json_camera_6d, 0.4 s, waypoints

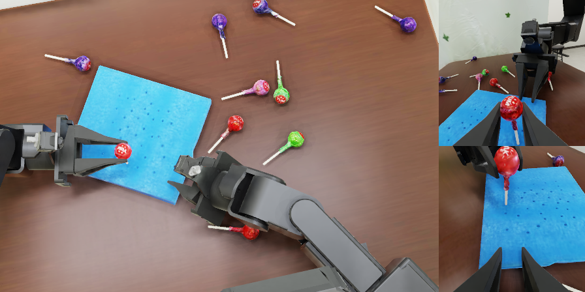R -65 49 1043, -76 -18 62, 39 -90 21, 23. L -151 9 999, 100 1 3, 0 99 -15, 24. Camera 1055, 0 -24 -97
{"right": {"position": [-0.065, 0.049, 1.043], "rotation": [-0.521, -0.402, -0.753, 0.389, -0.897, 0.210], "gripper": 0.023}, "left": {"position": [-0.151, 0.009, 0.999], "rotation": [0.033, -0.151, -0.988, -0.001, 0.989, -0.151], "gripper": 0.024}}

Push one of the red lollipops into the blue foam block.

{"right": {"position": [-0.064, 0.048, 1.044], "rotation": [-0.530, -0.409, -0.742, 0.392, -0.895, 0.214], "gripper": 0.024}, "left": {"position": [-0.155, 0.013, 1.014], "rotation": [0.077, -0.155, -0.985, 0.001, 0.988, -0.155], "gripper": 0.000}}
